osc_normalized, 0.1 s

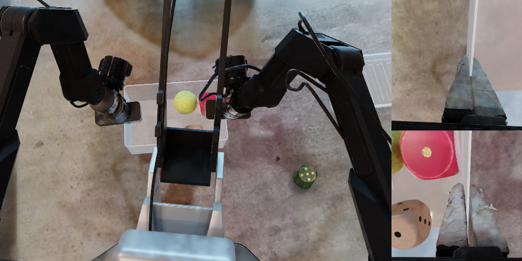R 371 -57 136, 33 15 -93, 17 -98 -10, 2. L 325 187 138, 22 -7 -97, 17 -98 11, 2. Camera -139 -34 1153, 41 4 -91, 9 -100 0

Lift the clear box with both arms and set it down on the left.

[-0.015, 0.085, -0.004, 0.000, 0.000, 0.000, 1.00, -0.016, 0.086, -0.006, 0.000, 0.000, 0.000, 1.00]
